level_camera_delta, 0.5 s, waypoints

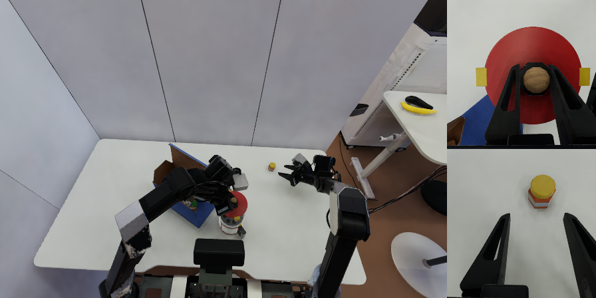R 292 788 506, -62 51 59, 69 1 72, 50. L 51 646 290, 59 80 13, 23 0 -97, 28. Camera 853, 2 78 62, 100 -3 0

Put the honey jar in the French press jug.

R505503510500498501501 L500500500500500500472
